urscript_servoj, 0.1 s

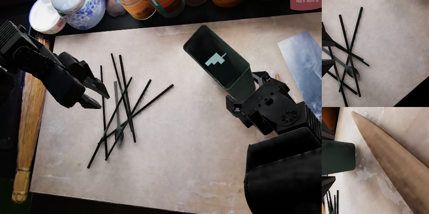R joints 20 -12 15 -118 -164 -38 -34, 352 -86 69, 54 54 -64, -71 70 0, 57. L joints -19 55 -43 -111 -23 2 -84, 322 216 132, -17 -21 -96, -80 60 1, 21. Camera 144 -195 735, 23 39 -89, 9 -92 -37
servoj([0.3564, -0.2054, 0.2615, -2.0679, -2.8583, -0.6712, -0.5927]) # right
rq_move(118) # right
servoj([-0.3376, 0.9647, -0.7472, -1.9400, -0.3997, 0.0422, -1.4629]) # left
rq_move(205) # left

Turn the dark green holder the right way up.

servoj([0.3588, -0.2063, 0.2612, -2.0729, -2.8583, -0.6740, -0.5930]) # right
rq_move(59) # right
servoj([-0.3509, 0.9553, -0.7652, -1.9264, -0.4189, 0.0058, -1.4662]) # left
rq_move(208) # left
